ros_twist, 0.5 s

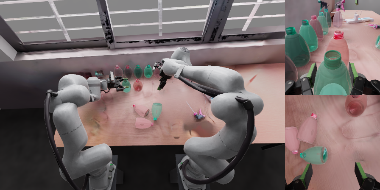R 539 -108 199, -14 38 -91, 94 -24 -25, 88. L 635 144 94, 16 -97 -19, -98 -17 3, 69. Camera -107 8 1219, 49 1 -87, -1 -100 -2

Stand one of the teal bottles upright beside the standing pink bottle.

right_twist: {linear: {x: 0.000, y: 0.000, z: 0.000}, angular: {x: 0.00, y: 0.00, z: 0.00}}
right_gripper: {position: 0.088}
left_twist: {linear: {x: 0.001, y: 0.001, z: 0.001}, angular: {x: 0.00, y: 0.00, z: 0.00}}
left_gripper: {position: 0.029}
